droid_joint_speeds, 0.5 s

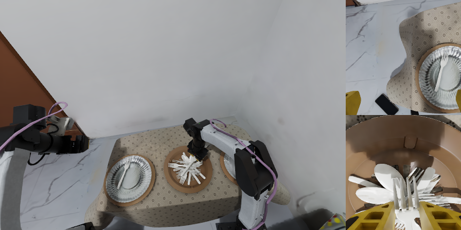R joints 25 110 84 -65 0 73, 320 -156 74, -1 0 -100, -74 -67 0, 23. L joints 13 78 98 -83 5 10, 279 360 303, 47 2 -88, 2 -100 -1, 94. Camera -47 -26 795, 69 -2 -73, -5 -100 -2

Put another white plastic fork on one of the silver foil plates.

[-0.01, 0.01, 0.05, -0.04, -0.01, -0.03, 0.80, 0.00, 0.00, 0.00, 0.00, 0.00, 0.00, 0.00]
